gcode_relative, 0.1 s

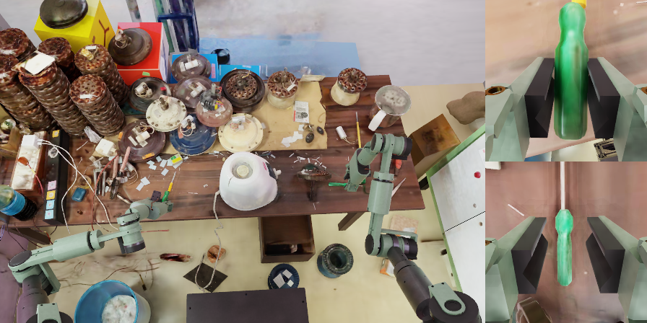R 532 -403 44, 0 0 -100, -99 11 0, 28. L 488 293 38, 41 -11 -90, -27 -96 -1, 20. Camera 63 15 1348, 40 -2 -91, -5 -100 0

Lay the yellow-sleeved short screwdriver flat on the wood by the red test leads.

T1 G91 G1 X1.3 Y-0.5 Z-6.6 A0.0 B0.0 C0.0 S29.2
T2 G91 G1 X0.1 Y0.1 Z-3.1 A0.0 B0.0 C0.0 S7.6
